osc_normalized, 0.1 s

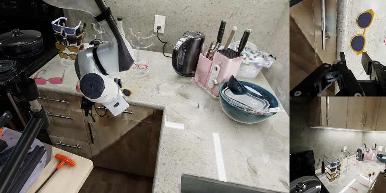R 435 -312 78, 72 12 -68, 67 12 73, 33. Camera -165 -603 613, 75 22 -63, 32 -95 5

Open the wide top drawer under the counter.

[-0.001, -0.038, -0.082, 0.008, -0.045, -0.002, 0.25]
